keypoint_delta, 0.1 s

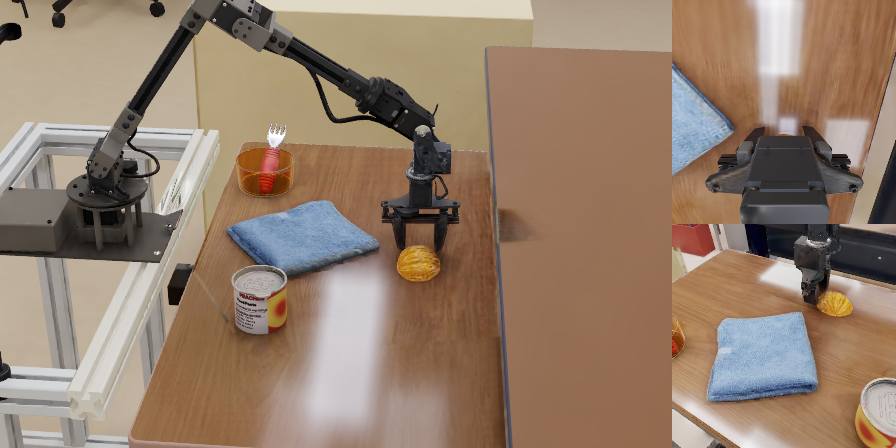R 110 728 1258, 2 100 1, 100 -2 -6, 37. Camera 748, 0 49 87, 100 0 0

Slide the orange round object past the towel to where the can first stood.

R499501470505500505495500494
